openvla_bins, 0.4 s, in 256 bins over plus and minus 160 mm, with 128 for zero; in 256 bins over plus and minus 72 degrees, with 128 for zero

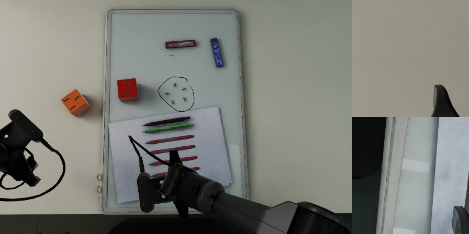R 6 170 795, 0 19 98, -16 -97 19, 9. L -352 101 732, 0 20 98, 75 64 -13, 40. Camera 865, 1 -20 -98

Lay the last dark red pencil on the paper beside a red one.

127 131 137 128 128 128 0 128 128 128 128 128 128 101
